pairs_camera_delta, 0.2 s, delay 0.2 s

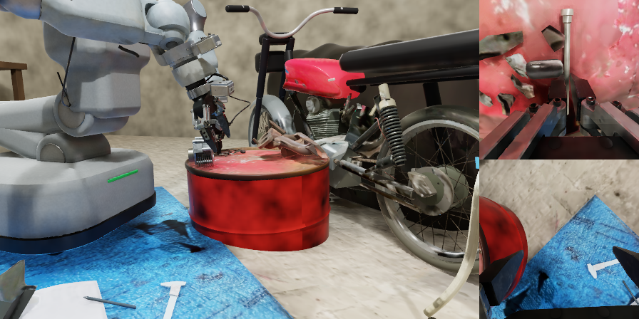R -40 -37 824, 39 88 26, -28 38 -88, 101. L -90 -29 1472, 10 98 15, -84 17 -52, 7. Camera 267, 0 -98 -19

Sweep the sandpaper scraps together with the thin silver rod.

R: position x=+0 y=+0 z=+0 rotation rx=+0.0 ry=+0.1 rz=+0.0 grip=+1 | L: position x=+28 y=-12 z=+18 rotation rx=-0.7 ry=-5.2 rz=-0.4 grip=-7
